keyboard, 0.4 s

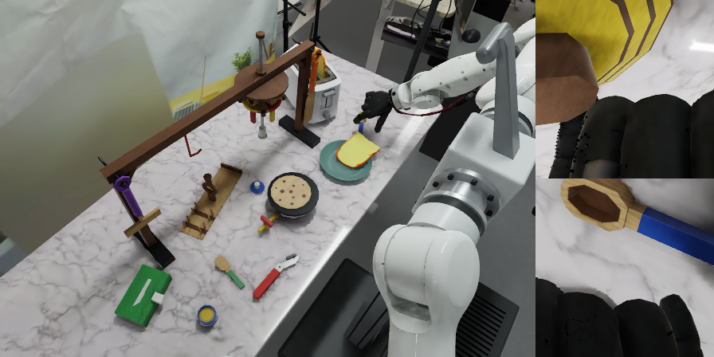R 363 995 977, -4 98 -18, 82 -7 -57, 53, tips 0 -119 215, 20 -177 206, 12 -122 113, 25 -126 115, 25 -115 98. L -250 984 108, -9 97 24, -94 0 -34, 44, tips -23 139 195, -12 188 199, -8 130 109, -4 126 98, 9 126 85. Camera 1052, 0 81 59, 100 0 0

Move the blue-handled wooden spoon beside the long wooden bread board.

R> d2 f2 w3 x1 L> z3
